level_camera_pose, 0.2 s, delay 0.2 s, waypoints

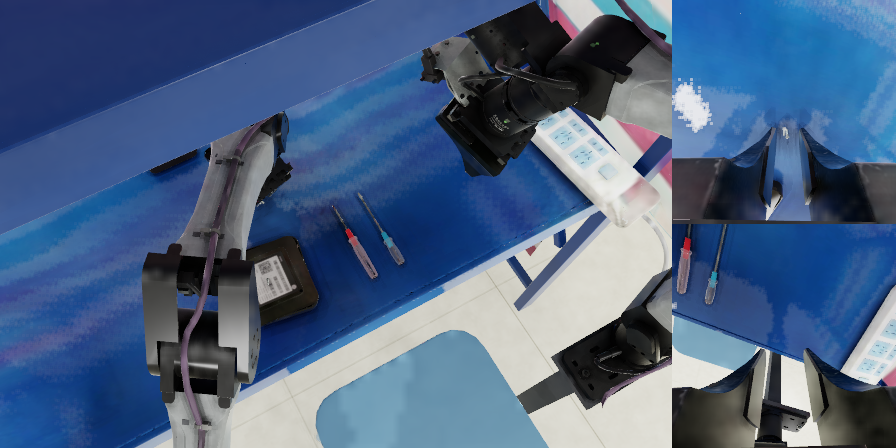R 185 694 415, -33 91 24, 60 1 80, 39. L -117 824 425, -26 93 27, 74 1 68, 23. Camera 841, 0 91 42, 100 0 0
R546673354467591524560501580039 L471706356474593527574501568023

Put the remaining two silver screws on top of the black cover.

R546674354467591524560500580040 L471707356475593527574501567006
